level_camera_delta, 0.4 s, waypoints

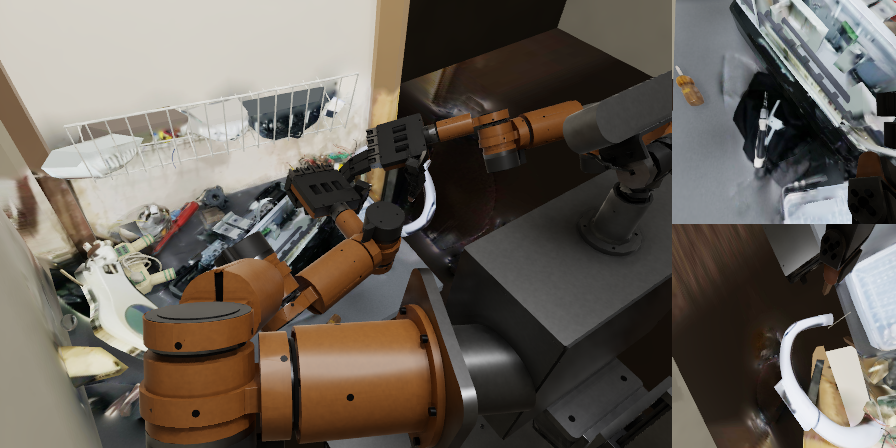R 156 927 987, 24 97 1, 77 -19 -60, 150, tips -95 -45 168, -183 -205 112, -160 -230 112, -37 -90 42, -18 -109 35. L -33 941 919, -5 99 13, -90 -10 43, 27, tips -96 80 143, -88 104 145, -64 121 144, -37 91 42, -19 109 34. Camera 1059, 0 74 68, 100 0 0

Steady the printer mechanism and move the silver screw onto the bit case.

R496501498t501500500i500500500m500500500r500500500l500500500 L497502501500498500499t500500500m501499500r500500500l500500500
